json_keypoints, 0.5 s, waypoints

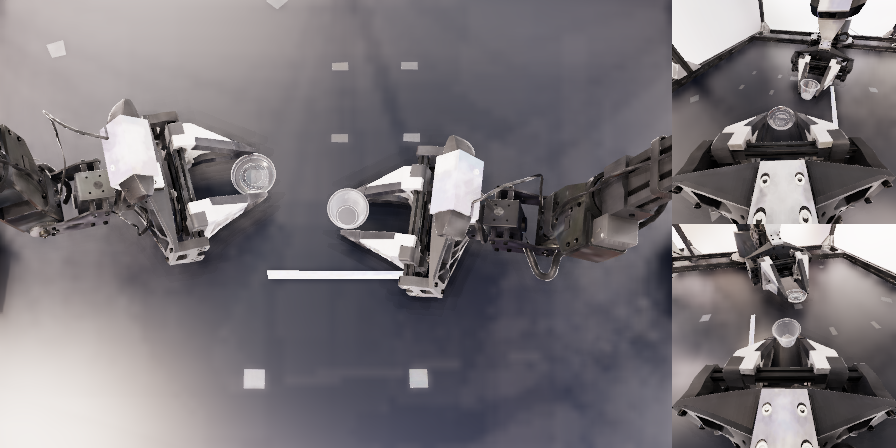R 67 -19 12, 14 93 -35, 99 -15 -1, 35. L 106 92 32, 26 -90 -35, -96 -28 1, 46. Camera -161 -4 798, 27 1 -96, 0 -100 -1
{"right": {"points": [50.6, -130.7, 53.9, 40.3, -15.2, 12.6, 94.6, -23.7, 11.8]}, "left": {"points": [75.1, 200.1, 74.5, 74.9, 82.9, 32.7, 137.8, 101.3, 32.3]}}

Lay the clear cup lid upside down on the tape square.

{"right": {"points": [52.1, -128.4, 72.1, 28.9, -11.8, 29.0, 107.8, -23.6, 28.6]}, "left": {"points": [83.7, 196.8, 55.7, 105.7, 86.1, 13.4, 124.8, 91.8, 13.3]}}
